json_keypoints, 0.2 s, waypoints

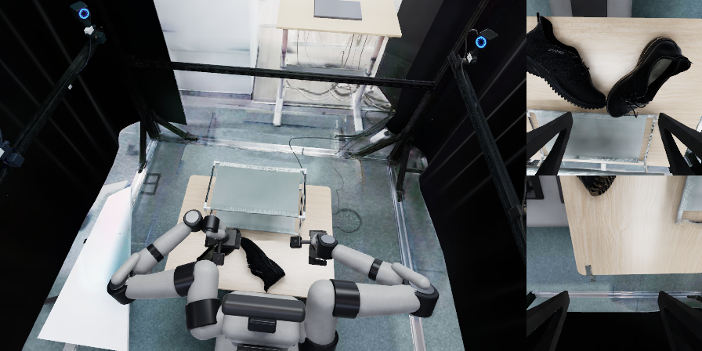R 304 -193 251, 2 -1 -100, 100 -2 2, 89. L 299 173 250, -3 -3 -100, 0 100 -3, 89. Camera -120 5 1418, 55 3 -83, 8 -100 2
{"right": {"points": [302.0, -192.2, 371.2, 249.5, -192.2, 250.2, 358.8, -194.4, 252.2]}, "left": {"points": [302.4, 177.1, 369.7, 299.0, 227.7, 248.1, 299.5, 118.7, 251.6]}}

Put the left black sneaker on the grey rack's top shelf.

{"left": {"points": [305.7, 179.9, 362.9, 305.6, 227.7, 240.0, 307.0, 118.8, 246.1]}}
